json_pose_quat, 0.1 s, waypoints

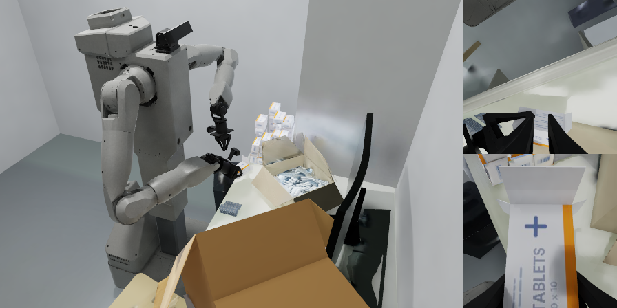R 359 101 75, 37 67 -64, 88 -47 2, 51. L 264 175 148, 19 -12 -97, 45 89 -2, 13. Camera 818 -1210 1134, -29 77 -56, 94 35 0
{"right": {"position": [0.359, 0.101, 0.075], "rotation": [0.209, -0.773, -0.472, -0.368], "gripper": 0.051}, "left": {"position": [0.264, 0.175, 0.148], "rotation": [0.107, 0.231, 0.966, -0.036], "gripper": 0.013}}

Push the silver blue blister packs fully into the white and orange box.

{"right": {"position": [0.359, 0.122, 0.072], "rotation": [0.228, -0.764, -0.482, -0.363], "gripper": 0.047}, "left": {"position": [0.266, 0.190, 0.147], "rotation": [0.110, 0.231, 0.966, -0.036], "gripper": 0.012}}
